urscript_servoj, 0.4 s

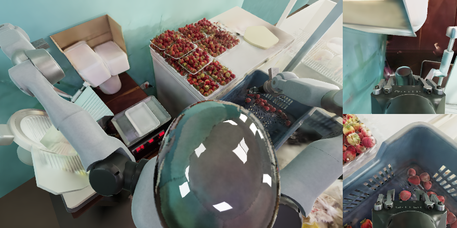R joints -128 -58 52 75 132 -27 -2, 673 -327 217, 45 10 -89, 22 -98 1, 50. L joints 116 40 7 -35 -94 1 71, 413 804 345, 13 11 -98, -53 -83 -17, 37. Camera -56 36 1045, 49 11 -87, 22 -98 0
servoj([-2.2402, -1.0122, 0.9156, 1.3011, 2.3063, -0.4662, -0.0324]) # right
rq_move(130) # right
servoj([2.0166, 0.7040, 0.1214, -0.6194, -1.6434, 0.0137, 1.2374]) # left
rq_move(162) # left

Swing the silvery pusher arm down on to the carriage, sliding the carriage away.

servoj([-2.2411, -1.0097, 0.9134, 1.3005, 2.3088, -0.4695, -0.0333]) # right
rq_move(127) # right
rq_move(166) # left
